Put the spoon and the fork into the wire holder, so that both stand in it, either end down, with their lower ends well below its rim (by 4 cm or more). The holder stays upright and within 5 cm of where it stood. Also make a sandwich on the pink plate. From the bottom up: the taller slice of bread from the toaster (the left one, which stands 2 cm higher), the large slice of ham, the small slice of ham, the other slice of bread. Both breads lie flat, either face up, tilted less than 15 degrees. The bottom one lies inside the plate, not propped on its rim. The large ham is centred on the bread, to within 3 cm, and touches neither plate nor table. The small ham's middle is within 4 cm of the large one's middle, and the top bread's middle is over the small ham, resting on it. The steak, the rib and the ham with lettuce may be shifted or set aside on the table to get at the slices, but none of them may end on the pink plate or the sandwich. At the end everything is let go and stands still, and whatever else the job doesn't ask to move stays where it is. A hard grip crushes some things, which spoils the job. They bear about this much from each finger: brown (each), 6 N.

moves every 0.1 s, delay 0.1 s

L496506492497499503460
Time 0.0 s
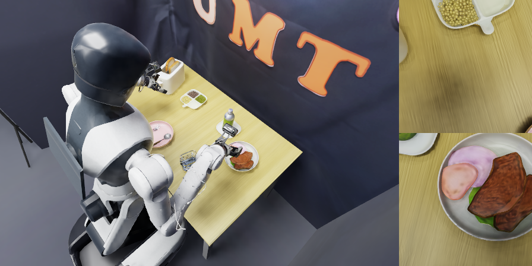C555 R544759418549557567580502440120e467755321 L446757523572558538547499412120e358749438

L492511484494497505460
L487519468489495509460
L482526458486494513460
L478531449483493515460e481495490
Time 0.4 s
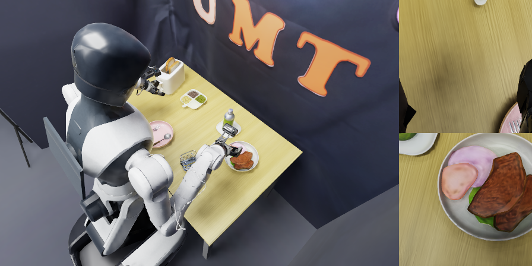C555 R544759418549557567580502440120e467755321 L441763514563570534553494415071e357749435

L475533445481491517462e477493495
L473536442480492518478
L475535442480492517490
L474535444481493518500e449459553
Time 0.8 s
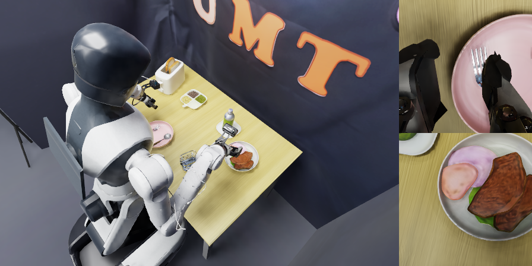C555 R544759418549557567580502440120e467755321 L431777493541589519567484427027e348745435

L471535447483495519500e463459555
L475530456486496516500
L480525463488496513500
L488516474491496508500e498487520
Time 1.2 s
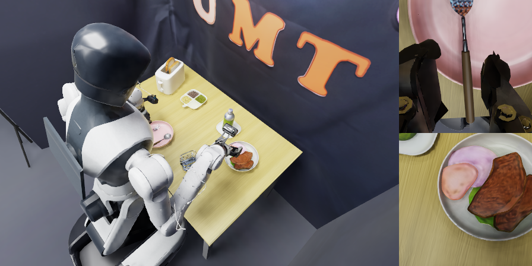C555 R544759418549557567580502440120e467755321 L421789473519598499577484438026e335733451

L491511483494498506500e499489517
L495506494497499503500
L499502498
hold
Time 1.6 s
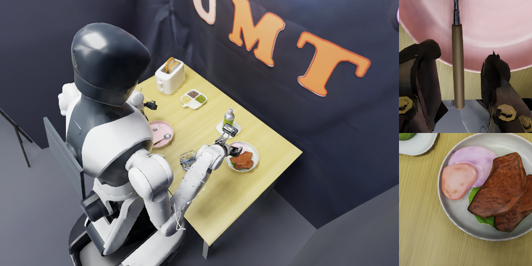C555 R544759418549557567580502440120e467755321 L418793466512599491579485441026e335729457

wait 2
L500508500497501503500
L501517499493502506500
L502526497489503510500e524498530
L501530498487503512500e531496535
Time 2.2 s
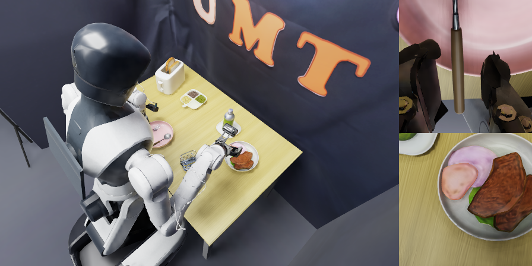C555 R544759418549557567580502440120e467755321 L419798465507598483579485441026e339730460

L501525503491502509500
L501518503494502506500
L501509499496501503500e511499510
L500503500e505497507
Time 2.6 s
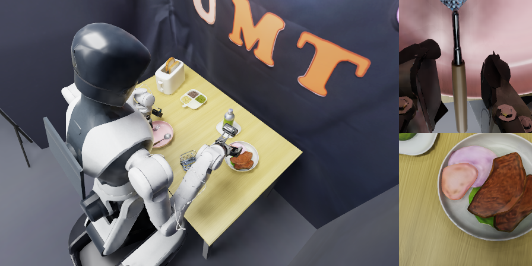C555 R544759418549557567580502440120e467755321 L419807465495596471579486441026e347730468

hold
hold
hold
L500500500500500501492
L500500500500500501492
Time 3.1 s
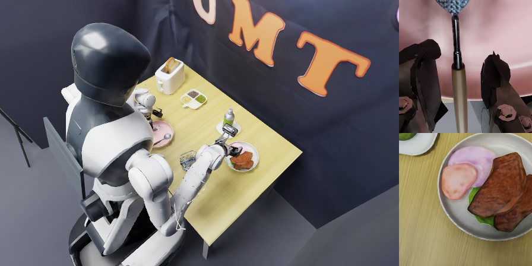C555 R544759418549557567580502440120e467755321 L419807465495595470579486441025e348729470

L500500500500500500485
L500500499500500500487
L500500499500500500489
L500500500500500500492
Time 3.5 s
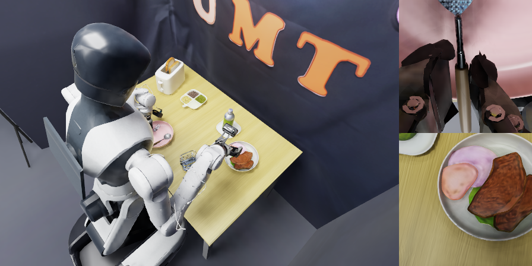C555 R544759418549557567580502440120e467755321 L419807465494595471579486441009e348729470

L500500500500500500495
L500500500500500500495
L501490500501502496491
L501481500503504493491
L500465501506508488491
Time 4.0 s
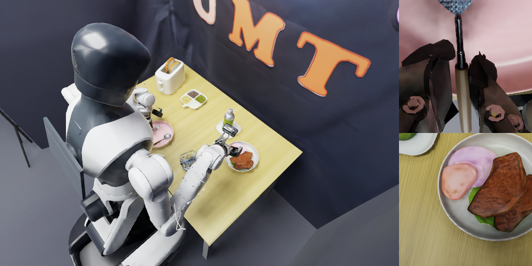C555 R544759418549557567580502440120e467755321 L419805465497596472578484439009e346727470

L500453500508511483491e465456512
L506445497510513479491e463446512
L509443493511515478491
L523452480511516477491
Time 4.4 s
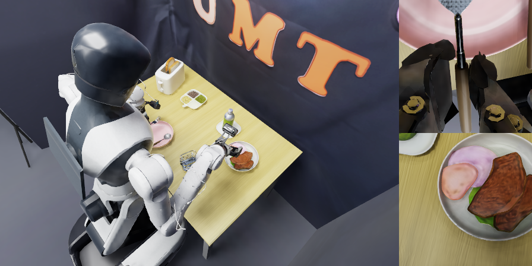C555 R544759418549557567580502440120e467755321 L422786465519597482562474426009e335714473

L533463472511515477491
L544475461509514478491
L551484459507514479491
L534492471502509488491
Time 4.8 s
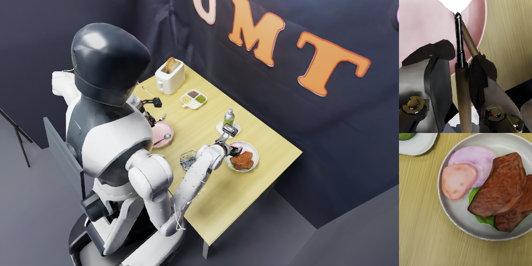C555 R544759418549557567580502440120e467755321 L437772454546588491536472411009e331710472

L511497489500503496491e505512496
hold
hold
hold
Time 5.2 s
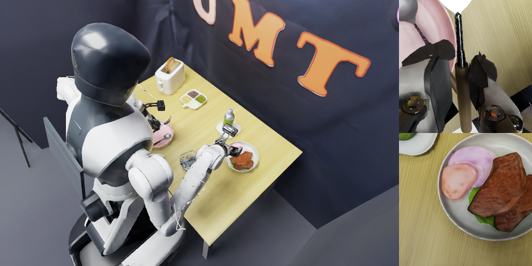C555 R544759418549557567580502440120e467755321 L443771449552585489529470409009e334716470

hold
L509499496501502497491
L518497492502503495491
L532495485504505491491
L542494480506508487491
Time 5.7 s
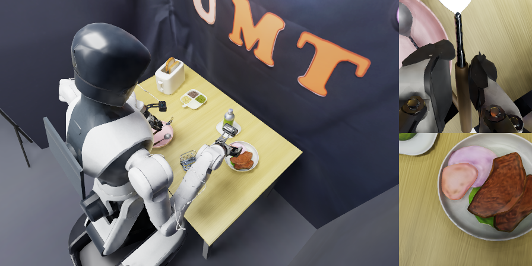C555 R544759418549557567580502440120e467755321 L448770448556582490525472407009e337720469

L551492469506510483491
L555492464507511482491
L553492456507512481491
L551491453508512481491e532530479
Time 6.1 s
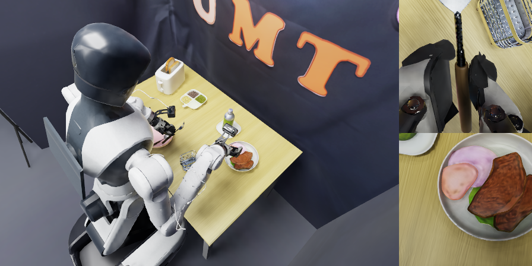C555 R544759418549557567580502440120e467755321 L469766436573568490506479402009e348733465

L545493453507512482491e530527477
L543493454507511483491
L535496462506509486491
L529495467505508488491
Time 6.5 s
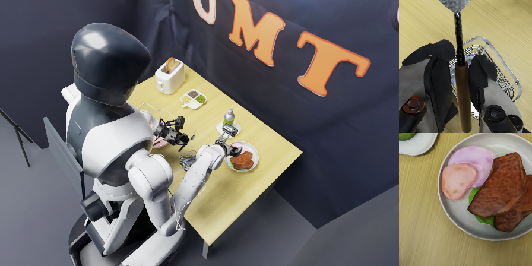C555 R544759418549557567580502440120e467755321 L487762419586549484486492401009e360743457

L520498479504505492491
L514499484502504495491
L507500493501502498491
L503500498
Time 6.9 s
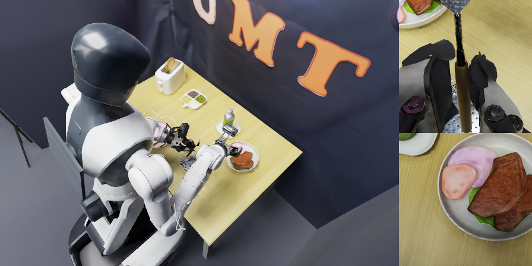C555 R544759418549557567580502440120e467755321 L495761411589540480479498402009e366745455

hold
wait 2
L499509500
L498518500
L496531500
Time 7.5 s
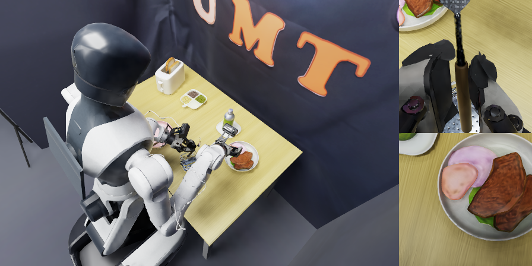C555 R544759418549557567580502440120e467755321 L495762411590540480479499402009e367746455

L494540501
L493542501
L494539501
L496529500
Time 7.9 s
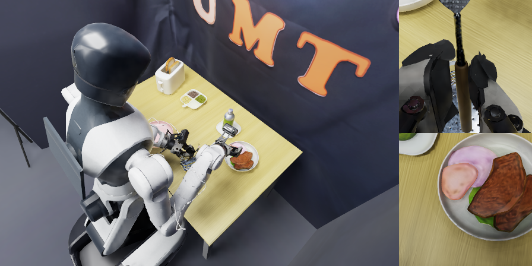C555 R544759418549557567580502440120e467755321 L494776411590539480479499402009e364746453

L496521500
L498509499
L499504499
hold
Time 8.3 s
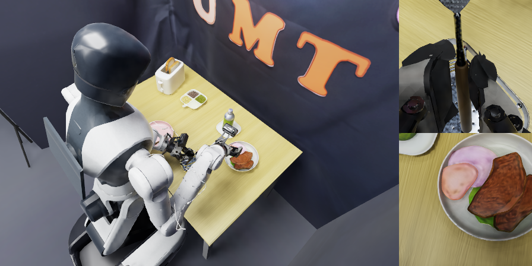C555 R544759418549557567580502440120e467755321 L493783411589540480479499402009e363746452

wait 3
L498500499500500499521
L497500500500500499521
L492496502500500500518
L489490503
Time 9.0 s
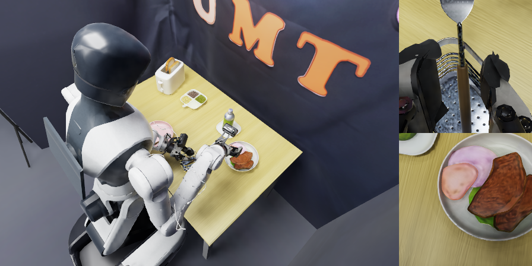C555 R544759418549557567580502440120e467755321 L492783411590539480478499402027e362745453

L478481507501500504500
L469475512501500508500
L464476518502498516500
L463481522503497524500
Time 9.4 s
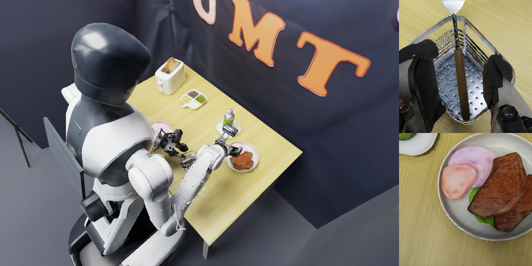C555 R544759418549557567580502440120e467755321 L482777414585549480479498402029e356742457

L467490527497491524500
L470498532493484521500
L469511532490480519500e487499493
L471514530488479517500e485499490
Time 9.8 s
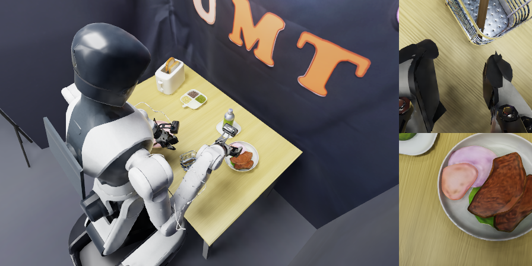C555 R544759418549557567580502440120e467755321 L468776425566574488497487401029e353738461

L470518530487478518500
L471518532488478518500
L471519533488477518500
L471519533488477518500
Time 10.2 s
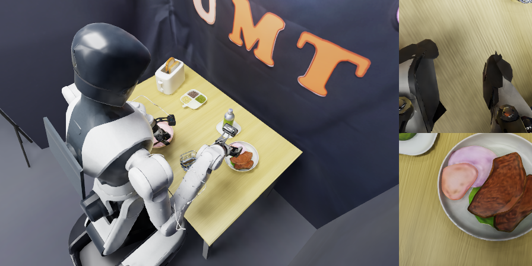C555 R544759418549557567580502440120e467755321 L455783436548587491532473409029e349738458

L472518531488478517500
L473517531489479516500
L477515526491482514500
L481513522492485512500e499492512
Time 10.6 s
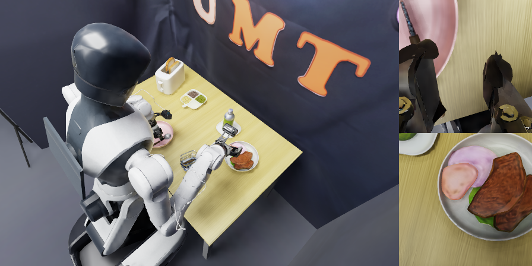C555 R544759418549557567580502440120e467755321 L444791448530595487563470429029e348737459

L487508515494490508500e499491514
L491505515498493505500
L495502507499497503500
L498501503
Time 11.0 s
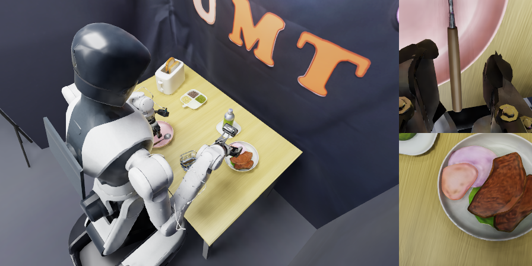C555 R544759418549557567580502440120e467755321 L439794453522596483575472440029e347735462

hold
hold
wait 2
L501507499496501503500
L502515497493502506500
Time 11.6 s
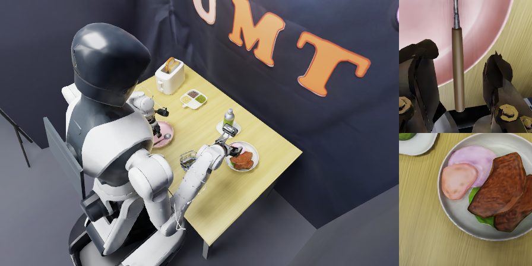C555 R544759418549557567580502440120e467755321 L438795453520596482575473440029e349735462

L503524496490504509500
L504528494487505511500e532502516
L504523496489504509500e528498518
L503517502494503506500
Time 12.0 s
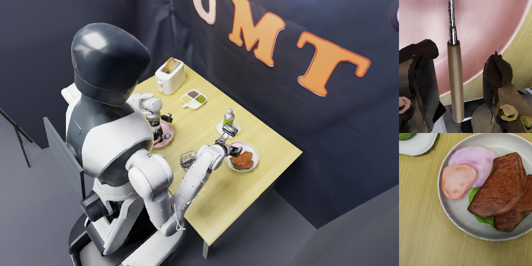C555 R544759418549557567580502440120e467755321 L439804450507594466576473440029e357737465

L502508501497502503500
L501503499
hold
hold
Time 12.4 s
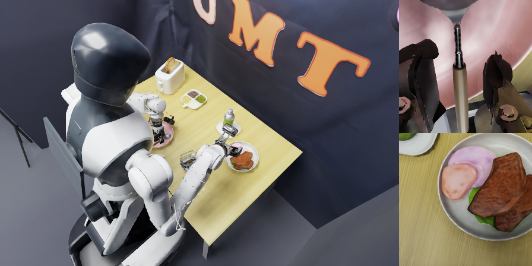C555 R544759418549557567580502440120e467755321 L440807451502593462575474440029e362737468

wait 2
L501500500500500499492
L500500500500500500492
L500500500500499500484
L500499500500499500485
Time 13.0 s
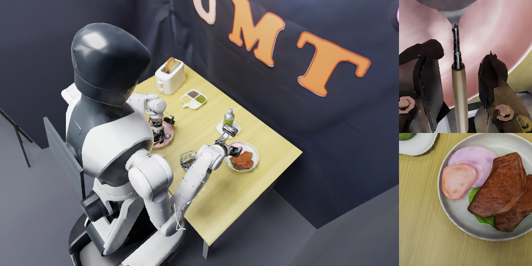C555 R544759418549557567580502440120e467755321 L440807451502593462575474440020e362737468

L500499500500500500488
L500500500500500500491
L500500500500500500492
L500500500500500500495
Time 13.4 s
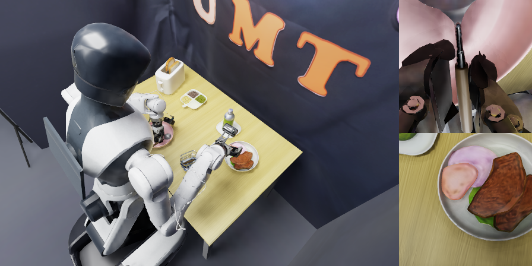C555 R544759418549557567580502440120e467755321 L440807450502593462575474440009e361737468

L500500500500500500495
L500491501502502496491
L501481501504504493491
L501466500506506488491
L501455500508508485491e473474517
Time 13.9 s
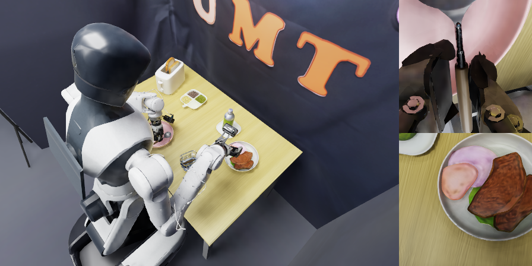C555 R544759418549557567580502440120e467755321 L440802451508594466571471436009e358734469

L504447497510511480491e471469518
L508445495513513478491
L518452484512513476491
L526461478512513476491
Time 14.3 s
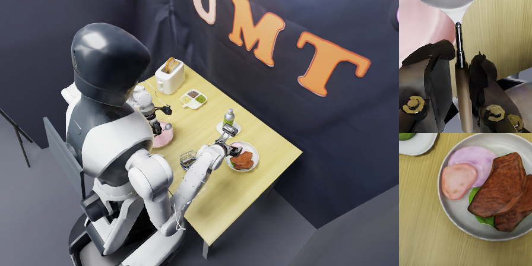C555 R544759418549557567580502440120e467755321 L444782449530593477551464422009e348726473

L534472470512513477491
L539479465512513477491
L545484458511514476491
L547487457511514477491
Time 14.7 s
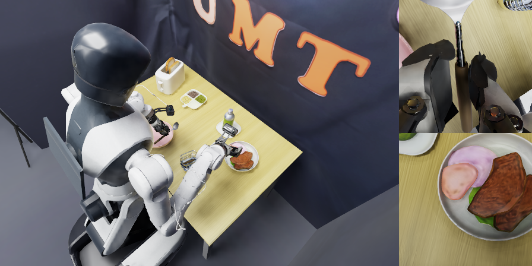C555 R544759418549557567580502440120e467755321 L459770439557581487524468408009e349728471

L547488456510514477491
L547489458511514477491
L544491461511513479491
L542492462510512480491e525520481
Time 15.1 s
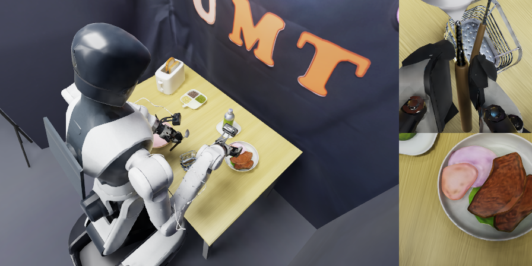C555 R544759418549557567580502440120e467755321 L479764423579560486496481402009e359737466

L535494469508510483491e521516483
L528497474506508487491
L520498483505505491491
L515497488504504494491
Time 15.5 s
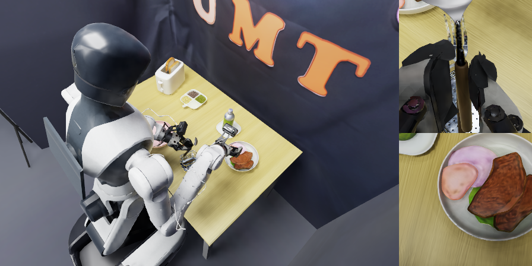C555 R544759418549557567580502440120e467755321 L492761412588543481481495402009e367742461

L507499494502502497491
L503500498
hold
hold
